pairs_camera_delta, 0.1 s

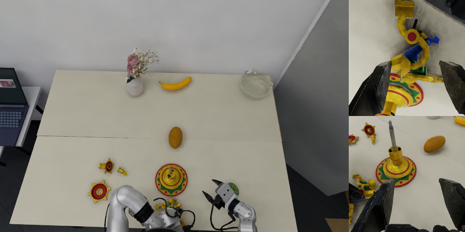R 134 272 931, -65 -36 67, 69 -65 32, 51. L -4 398 988, 12 28 95, -90 44 -1, 56. Camera 1107, -2 -46 -89

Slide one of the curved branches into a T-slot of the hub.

R: position x=+0 y=+0 z=+0 grip=+1 | L: position x=+2 y=+5 z=+10 rotation rx=-0.3 ry=+0.5 rz=+0.4 grip=+1
